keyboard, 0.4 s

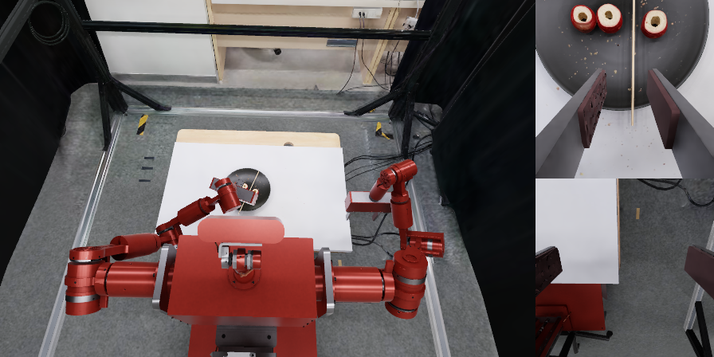R 372 1131 465, 0 100 -1, 100 0 -2, 94. L -88 1166 565, 12 94 31, 93 0 -36, 31. Camera 1257, 1 87 49, 100 -2 0

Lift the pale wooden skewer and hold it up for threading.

L> d2 f1 s3 x1
